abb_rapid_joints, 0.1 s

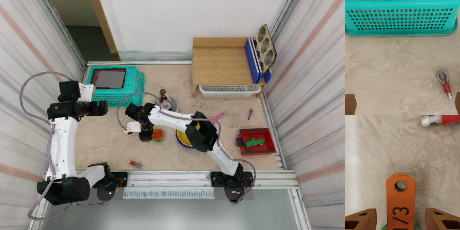R joints 62 130 110 -60 -5 -32, 220 124 47, 0 18 -98, 100 7 1, 38. L joints 9 63 70 -63 6 8, 272 331 239, 56 0 -83, 0 -100 0, 82. Camera -168 -28 960, 48 1 -88, 0 -100 -1
T_ROB_R: MoveAbsJ [61.9,130.2,109.7,-60.0,-4.9,-32.2], vmax, fine, tool0;
T_ROB_R: g_MoveTo 38.5;
T_ROB_L: MoveAbsJ [9.1,62.6,70.1,-63.0,5.8,7.5], vmax, fine, tool0;
T_ROB_L: g_MoveTo 81.8;

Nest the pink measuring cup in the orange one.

T_ROB_R: MoveAbsJ [61.6,129.2,114.5,-65.9,-4.9,-32.1], vmax, fine, tool0;
T_ROB_R: g_MoveTo 38.2;
T_ROB_L: g_MoveTo 82.4;
